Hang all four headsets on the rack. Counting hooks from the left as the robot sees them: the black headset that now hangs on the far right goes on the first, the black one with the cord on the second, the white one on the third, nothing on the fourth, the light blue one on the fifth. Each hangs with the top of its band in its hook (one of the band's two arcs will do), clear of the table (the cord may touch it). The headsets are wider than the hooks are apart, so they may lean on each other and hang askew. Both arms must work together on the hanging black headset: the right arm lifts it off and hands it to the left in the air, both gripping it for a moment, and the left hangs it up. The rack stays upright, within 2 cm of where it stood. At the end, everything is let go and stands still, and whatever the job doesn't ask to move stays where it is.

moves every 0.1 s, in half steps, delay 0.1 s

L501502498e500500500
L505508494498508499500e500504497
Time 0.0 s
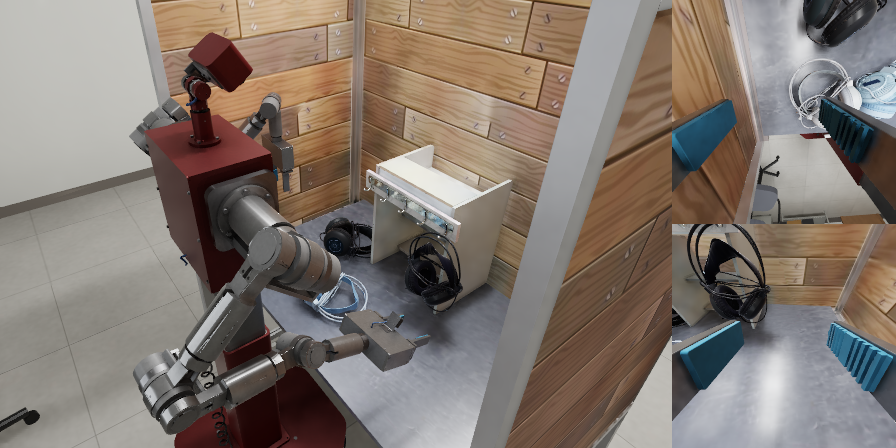C534 R546700431574538556561499421074e436661353 L450697597501600500557500418075e408667587

L509514494497516498500e499506494
L513520492496520499500e497508493
L517526487496524499500e497508493
L521530485495530496500e494512491
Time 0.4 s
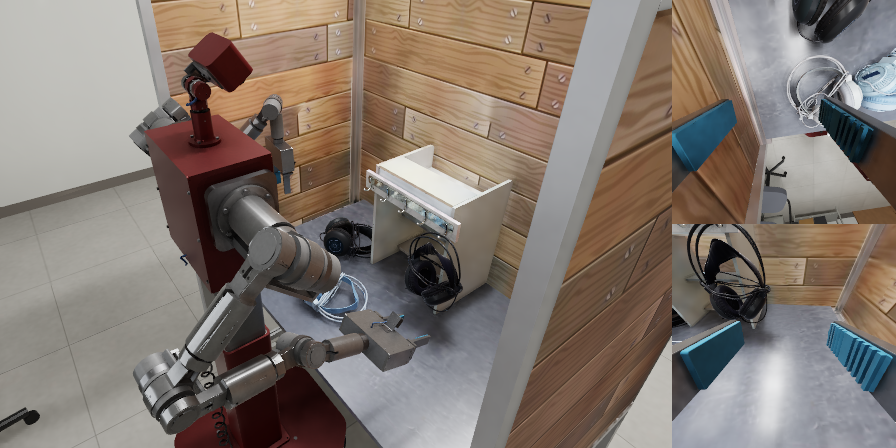C534 R546700431574538556561499421074e436661353 L453700595503600497544497410075e408668586

L523532485495534494500e494514488
L523536485495536494500e495514486
L525540483495540494500e495516486
L526542482496542492500e493516485
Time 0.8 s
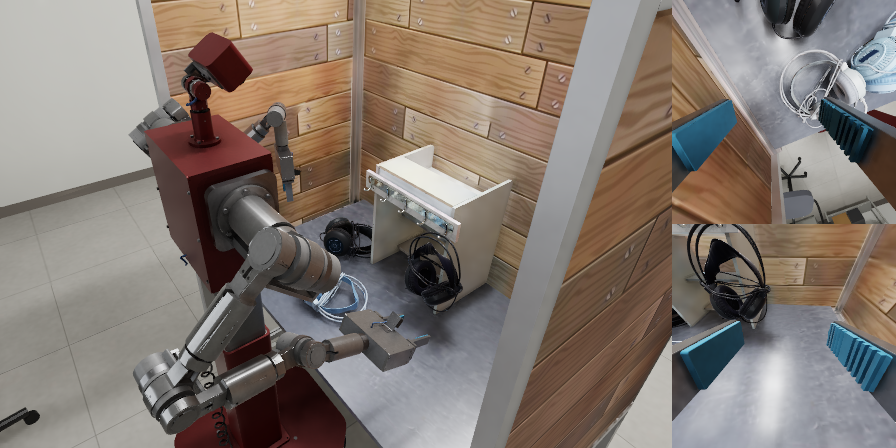C534 R546700431574538556561499421074e436661353 L458706593506600493521492402075e407671584

L526546482496542492500e493516485
L525546483497544490500e493516485
L523546482499544492500e492516484
L521548481499544492500e495516484
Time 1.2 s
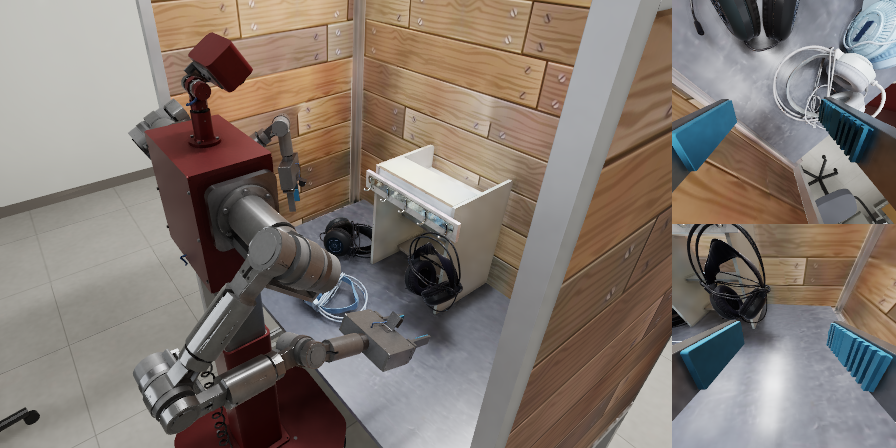C534 R546700431574538556561499421074e436661353 L464717590510599488483490402075e405674580

L520546482500542490500e492516484
L519546484500540490500e492514484
L516544485500540490500e493514485
L515540483501536491500e493512485
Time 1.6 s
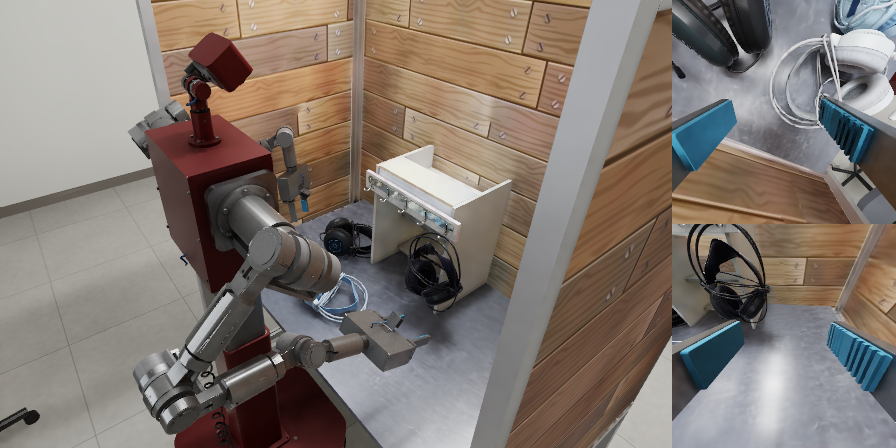C534 R546700431574538556561499421074e436661353 L468725587513598485455493411075e404677578

L512538487501532491500e492512487
L511534488501530491500e494510488
L507530487502526494500e495508489
L505524489501520496500e496506492
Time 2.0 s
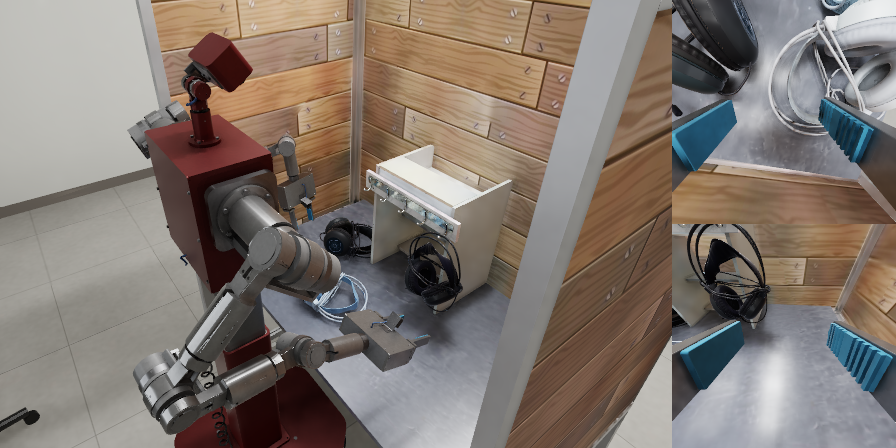C534 R546700431574538556561499421074e436661353 L470732585516597484435498424075e403679575

L504518491500514497500e497504493
L503512492501508498500e498504496
L501506496e497502498
L498504496
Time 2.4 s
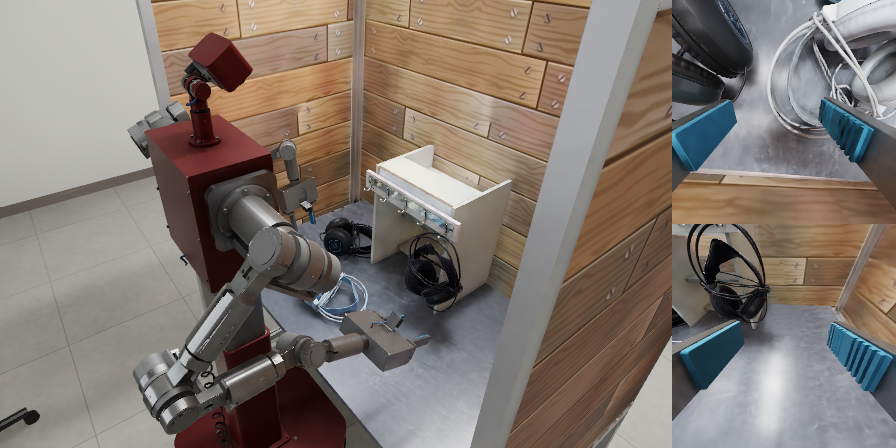C534 R546700431574538556561499421074e436661353 L471735584517597483429500430075e403680574

L499504494
L499504494
L501504496
L501502496
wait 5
R502500504505500504500 L502516497
R504500508513500507500 L505530494
R507498517525498516491 L508550489500502500490
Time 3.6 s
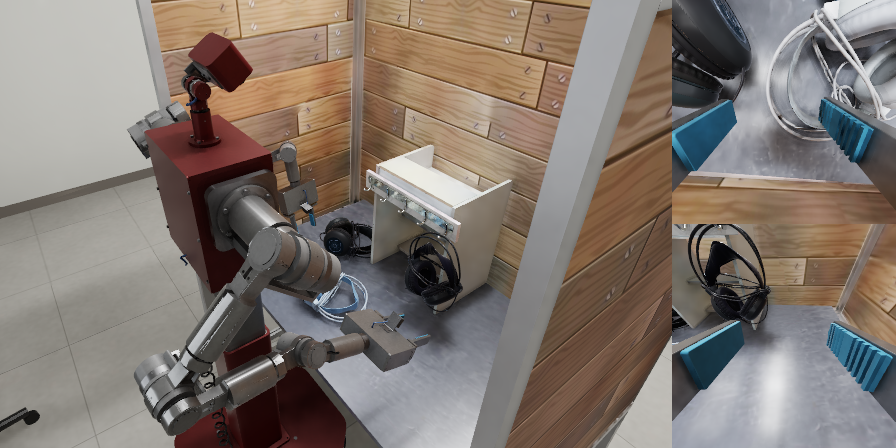C534 R546700431573538557561502421074e438661352 L472737584517597483429500430075e402680573

R511498525535498523491e556514457 L513566485500502500490
R515498531541496525490 L509558487
R515496533544496527492 L507544490
R518494533545496530491 L507540493
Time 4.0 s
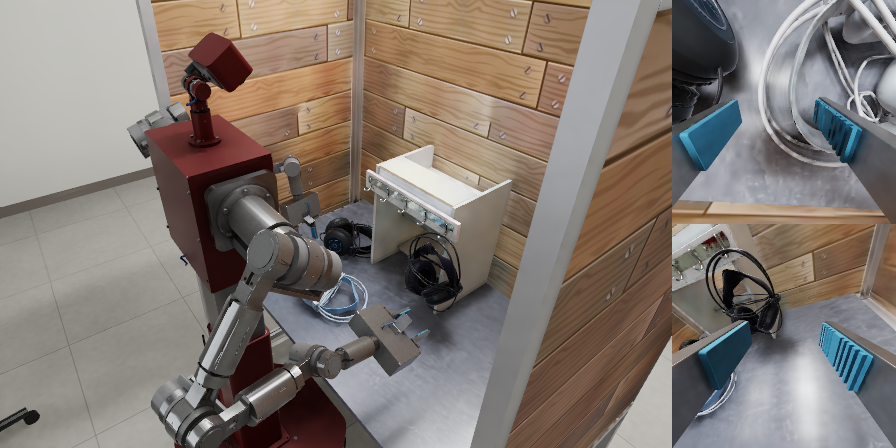C534 R549699437565533568558535427059e449664345 L474749581516597483428500431065e402682571

R520494534543496529493 L507538493
R520492534542496530490 L506536492
R519490536544496532492 L506534492
R521488535542494530491 L504524495
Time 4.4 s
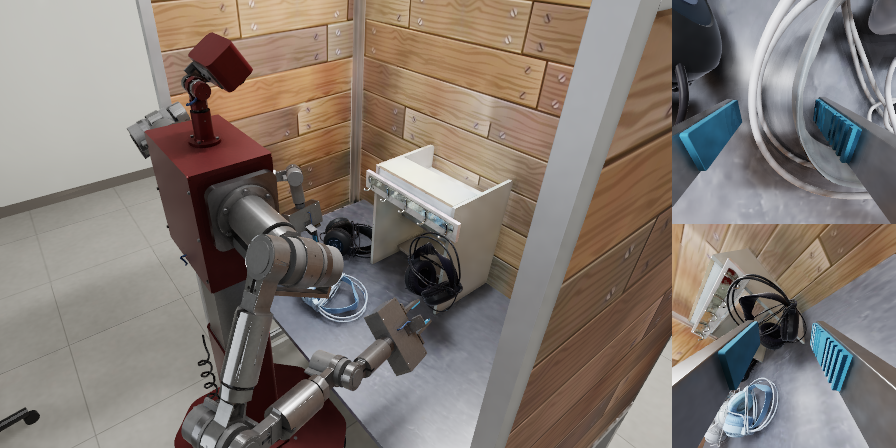C534 R553698444557522579547570447044e463668340 L475758580516597483428500430065e403682569

R521488535541494532492 L502516497
R524488535543496533490 L503508500500500500460
R523488534543496533492 L500500500498500499460
R524486535541496532491 L500498500498500499460
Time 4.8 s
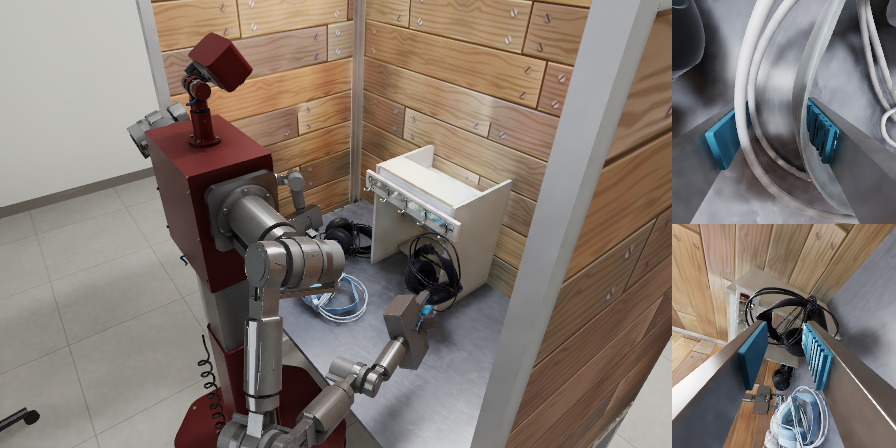C534 R558696452550508586527593476029e478671340 L476761579516597483428500431046e404682568

R524486535540494534493 L500502500500500500460
R524484535541494535500 L500500500500500500460
R524484535540496534500
R524486535540494534500
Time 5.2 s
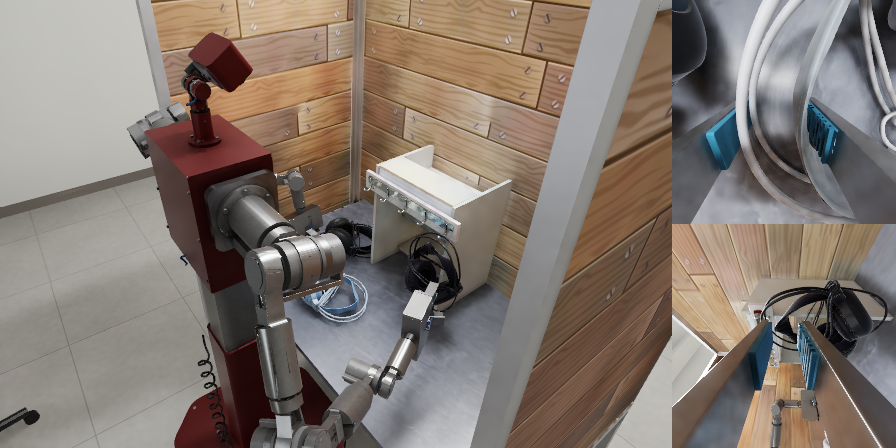C534 R563693459546493589500600507022e490675344 L476761579517597482428500431046e404682568

R525486533541494535500
R524486532540494534500
R524484532540494534500
R522486528537496531500
